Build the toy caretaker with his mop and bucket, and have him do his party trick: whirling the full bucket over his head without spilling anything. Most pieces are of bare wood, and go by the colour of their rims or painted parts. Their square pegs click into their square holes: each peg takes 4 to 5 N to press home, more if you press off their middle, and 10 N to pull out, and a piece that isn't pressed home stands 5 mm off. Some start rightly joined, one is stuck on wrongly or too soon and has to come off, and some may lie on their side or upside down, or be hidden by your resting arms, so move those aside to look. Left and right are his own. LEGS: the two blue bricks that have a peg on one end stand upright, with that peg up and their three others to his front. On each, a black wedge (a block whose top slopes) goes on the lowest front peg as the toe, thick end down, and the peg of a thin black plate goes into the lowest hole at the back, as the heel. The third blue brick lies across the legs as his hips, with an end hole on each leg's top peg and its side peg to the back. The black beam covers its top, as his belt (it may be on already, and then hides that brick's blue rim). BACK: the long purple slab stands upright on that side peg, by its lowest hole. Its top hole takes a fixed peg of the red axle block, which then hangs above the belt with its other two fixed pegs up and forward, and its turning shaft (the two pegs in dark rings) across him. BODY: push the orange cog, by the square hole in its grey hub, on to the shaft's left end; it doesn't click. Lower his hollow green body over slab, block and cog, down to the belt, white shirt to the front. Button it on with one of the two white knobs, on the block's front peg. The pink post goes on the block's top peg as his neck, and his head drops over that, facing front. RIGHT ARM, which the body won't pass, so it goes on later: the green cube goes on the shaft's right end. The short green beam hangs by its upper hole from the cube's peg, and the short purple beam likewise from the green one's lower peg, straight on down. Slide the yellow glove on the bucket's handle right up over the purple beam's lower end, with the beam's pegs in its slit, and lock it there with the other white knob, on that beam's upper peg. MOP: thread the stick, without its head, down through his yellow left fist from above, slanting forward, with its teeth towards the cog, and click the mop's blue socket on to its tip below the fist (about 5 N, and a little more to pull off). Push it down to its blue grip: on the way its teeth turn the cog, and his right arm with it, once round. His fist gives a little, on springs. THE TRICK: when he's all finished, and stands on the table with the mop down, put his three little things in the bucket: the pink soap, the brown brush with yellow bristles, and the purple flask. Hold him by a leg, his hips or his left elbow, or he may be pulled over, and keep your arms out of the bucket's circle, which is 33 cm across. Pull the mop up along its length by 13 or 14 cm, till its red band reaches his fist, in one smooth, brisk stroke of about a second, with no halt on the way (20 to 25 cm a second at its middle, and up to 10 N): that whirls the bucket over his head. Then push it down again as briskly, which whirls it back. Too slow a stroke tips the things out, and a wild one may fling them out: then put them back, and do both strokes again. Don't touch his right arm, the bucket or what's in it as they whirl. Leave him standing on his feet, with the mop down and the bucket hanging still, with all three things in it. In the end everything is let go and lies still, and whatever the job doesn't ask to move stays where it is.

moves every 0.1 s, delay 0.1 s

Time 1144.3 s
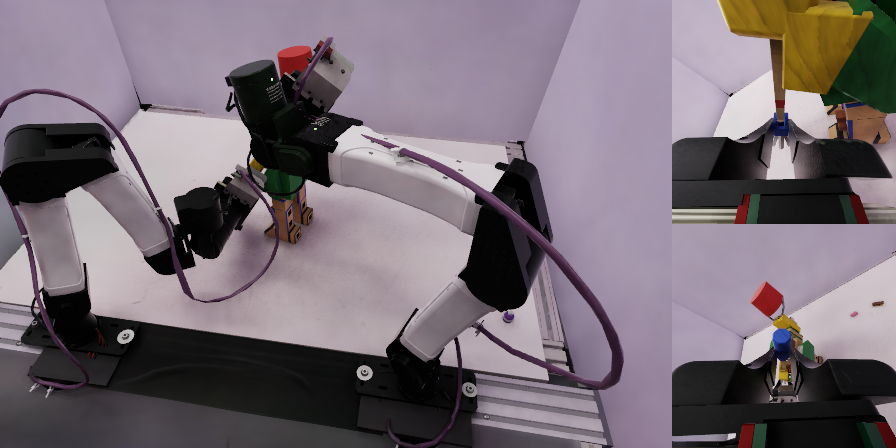C546 R483597413519512598581554478022 L448654428521501598584551481022

R501503500 L498501501
R501503500 L498501501
R501503500 L498501500
R501503500 L498500501
R501503500 L498501501
R501503500 L498500501
R501503500 L498501500
R501503500 L498501501
R500503500 L498500501
R500503499 L498500500
R500503499 L499498500
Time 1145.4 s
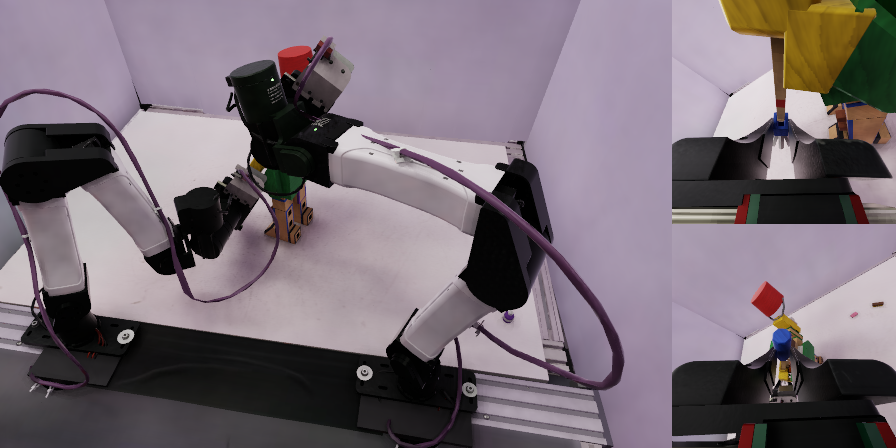C546 R483597413519512598582554478022 L448654428521501598584551481022

R500503500 L501495499
R501503500 L502492499
R501503500 L504490498
R500503500 L503491499
R500503500 L502494499500499504490
R500503499 L500496500500499504490
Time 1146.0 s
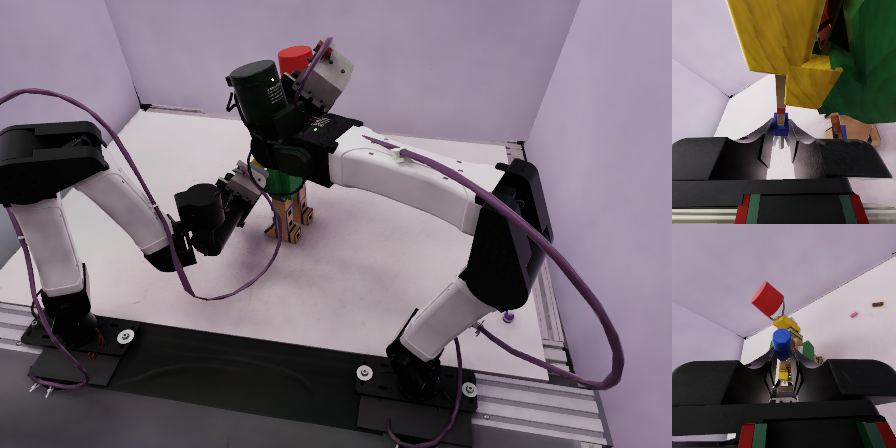C546 R483597413519512598582553478022 L450651427522501598584551481022

R500503500 L499497500500499503490
R500503500 L498498501
R501503500 L498499501
R500503500 L498499501
R500503500 L498499501
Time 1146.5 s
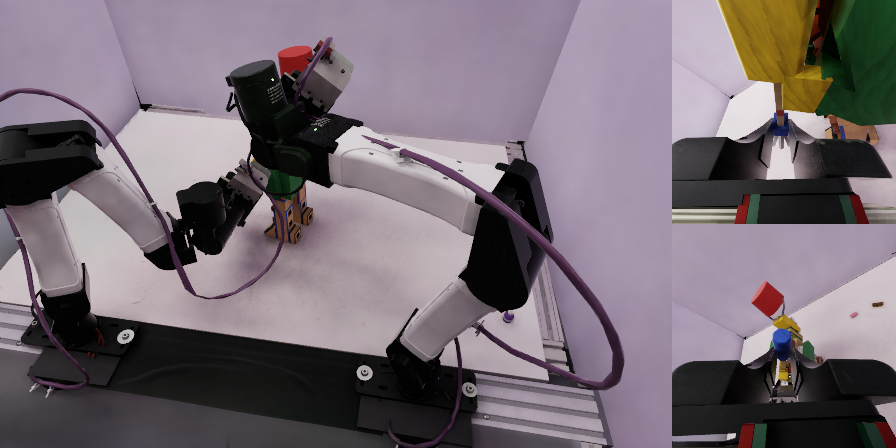C546 R483597413519512598582553478022 L451651427522502598583552481022

R500503499 L498499501
R500503500 L498499501
R500503500 L498499501
R501503500 L498499501
R500503500 L498499501
R500503499 L498499501
R500503499 L498499501
R500503500 L498499501
R501503500
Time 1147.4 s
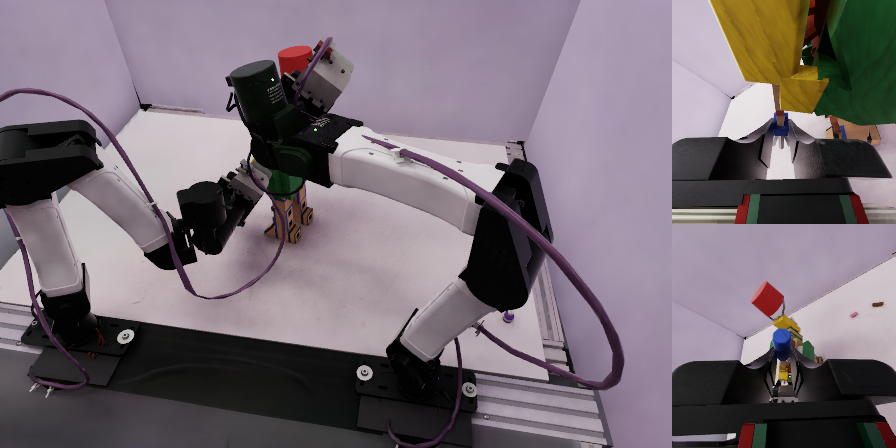C546 R483597413519512598582553478021 L451651427522502598582553481022

R501503500
R500503500
R500503500
R500503499
R500503500
R500503500
R501503500
R500503499
R500503499
R500503499
R501504500 L502500499
R500506501 L504500498
R497512501497499497490 L507495498501501497490
R494516500496498495490 L509491499502502496490
R492520500495497494490 L511488498502503494490
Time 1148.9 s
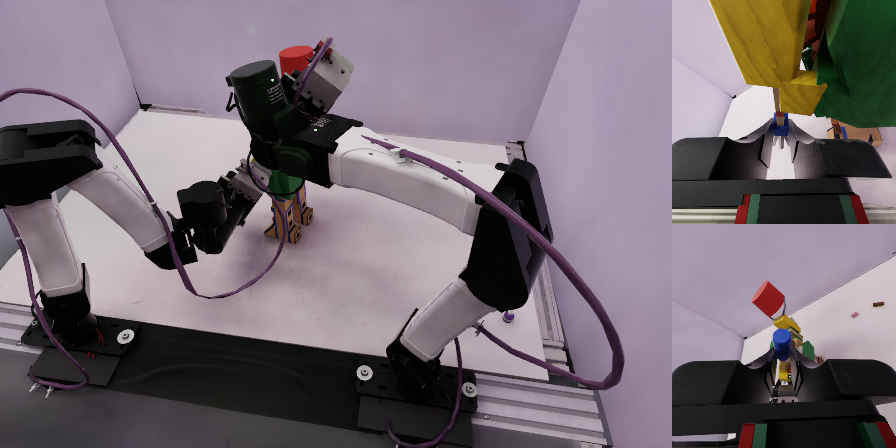C546 R483597413519511598581554478021 L450650427521501598583553482022

R492521501495497494490 L512487498502503494490
R491523500494497494490 L513485498503504493490
R490526500493496493490 L515482498503505492490
R489528500492495492490 L517480497504506490490
R488531500492494491490 L519477497504507489490
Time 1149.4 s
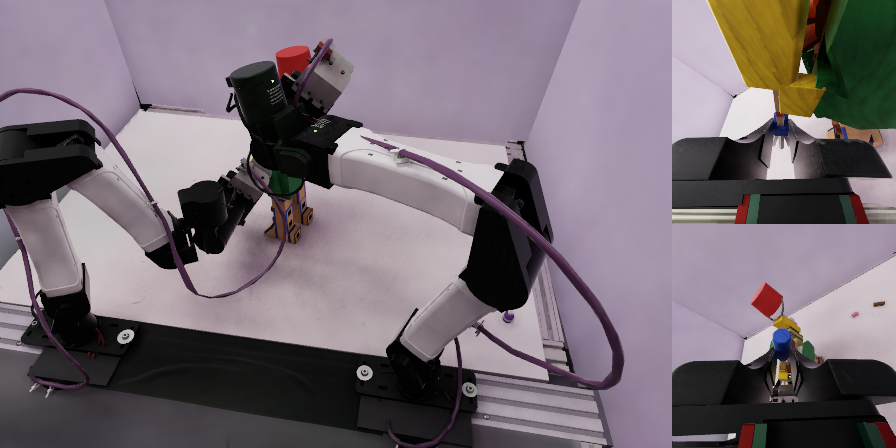C546 R483597413519511598581554478021 L450650427520501598583553483022

R487533500491494490490 L519475497505507488490
R486533500491494490490 L518476497505507489490
R487532499491494490490 L517478498505506489490
R487532499491494490490 L517478498504506489490
R487532499491494490490 L517478498504506489490
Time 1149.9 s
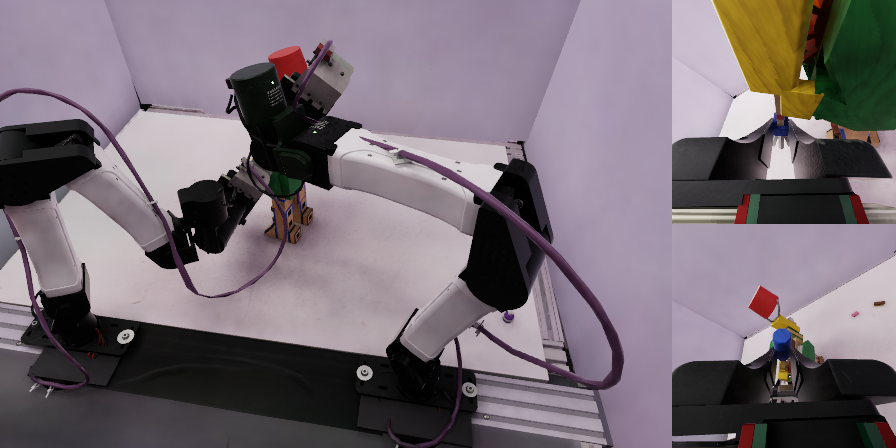C546 R483598413519511598581554478021 L451649427520501598583553483022

R487531499491494490490 L517478498504506489490
R487531499491494490490 L517478498504506489490
R489530499491494491490 L517478498504506489490
R490529499492495491490 L517478498504506489490
R489529499492495491490 L517478498504506489490
R489529499492495491490 L517478498504506489490
R488532499491494490490 L518475498505507488490
R487535498490493489490 L520473497505507487490
R486537498489492489490 L520471497506508486490
R485539498488492488490 L522468497506508485490
R484541497488491488490 L523466497507509484490
R483543497488490488490 L523464496507509483490
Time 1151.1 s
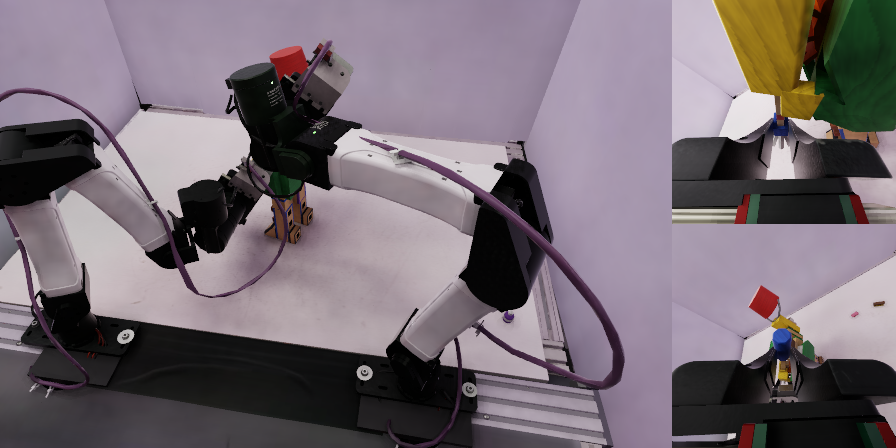C546 R483598413519511598581554478021 L451649427520501598583553483022

R483542497488490488490 L523464496507509483490
R483542497488491488490 L523465497507509483490
R483542498487491488490 L523465497507509483490
R483542498487491488490 L523465497507509483490
R483542498487490488490 L523465496507509483490
R483542498487490488490 L523465497507509483490
R483542498487490488490 L523465497507509483490
R483542498487490488490 L523465497507509483490
R482543498487490488490 L522465497507509483490
R482542498487490488490 L522465497507509483490
R482542498487490488490 L522465497507509484490
R482543498487490488490 L522465497507509483490
R487532499490493490490 L517475498505506488490
R490524499493495493490 L512483498503505491490
R493518500494497494490 L509489499502503494490
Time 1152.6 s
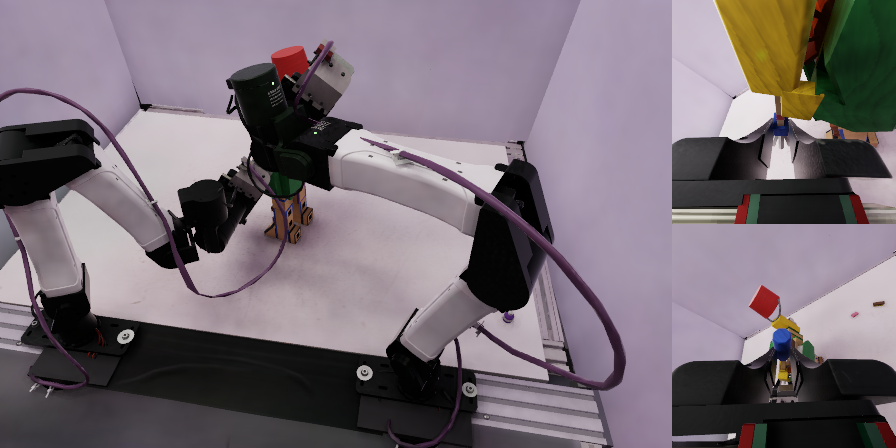C546 R483598413519511598581554478021 L451649427520500598583553482022

R493517500495497495490 L508491499502503495490
R495513501496498495490 L504496499501502497490
R496510501497498496490 L502500500500501498490
R496510501497499496490 L500502500500501500490
R497508502497499497490 L498505500499500501490
